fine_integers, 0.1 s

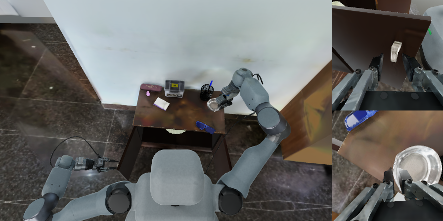R 561 -299 56, -10 22 -97, 84 54 3, 10. L 226 348 -77, 11 -89 -44, -99 -11 -2, 36. Camera -95 28 1207, 49 1 -87, 1 -100 -1
56129,-29889,5585,-14051,-25801,-2115,1039,22649,34850,-7675,16308,-14820,10383,3574

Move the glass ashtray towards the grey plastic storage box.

56192,-29942,5567,-14052,-25842,-2068,0,22651,34850,-7673,16309,-14824,10386,3636
